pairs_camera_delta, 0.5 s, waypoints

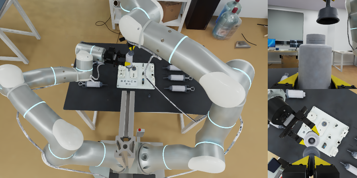R -15 -238 881, -3 49 87, 88 -40 25, 6. L -31 -188 1014, 98 20 -8, -21 85 -49, 43. Camera 1034, 3 -49 -87

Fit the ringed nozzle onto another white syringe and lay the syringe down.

R: position x=-5 y=-4 z=+12 rotation rx=-0.1 ry=+0.0 rz=+0.1 grip=-6 | L: position x=+0 y=+0 z=+0 rotation rx=+0.0 ry=+0.0 rz=+0.1 grip=-15
